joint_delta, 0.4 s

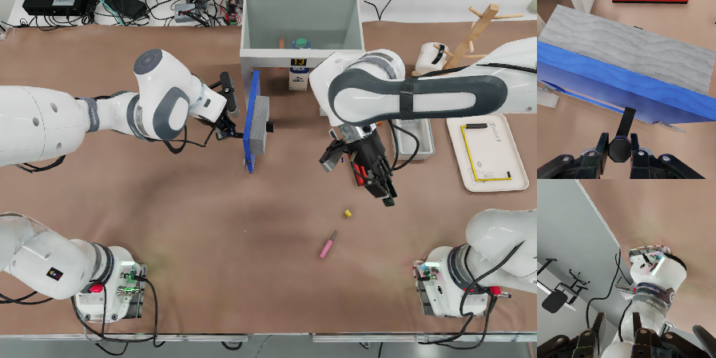R joints -35 17 90 -120 4 67 -11, 141 -263 318, -66 -51 -55, 75 -42 -50, 30. L joints -29 -5 -14 -141 -31 152 58, 381 141 210, 8 -38 -92, -97 -23 2, 23. Camera -89 21 1043, 35 1 -94, 0 -100 -1

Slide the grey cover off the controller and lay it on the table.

R302491587435751570678501 L501499494500527502467477
